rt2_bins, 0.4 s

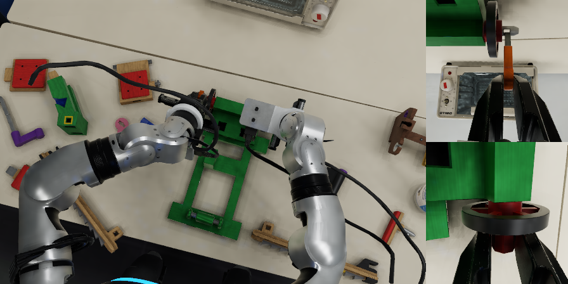R 421 -105 22, 34 24 -91, 94 -7 34, 17. L 413 48 88, 75 -7 -65, 9 100 -1, 8. Camera 143 -40 808, 25 6 -97, 23 -97 0

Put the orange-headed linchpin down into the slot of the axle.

0 128 128 128 128 128 128 255 129 126 128 128 127 128 255
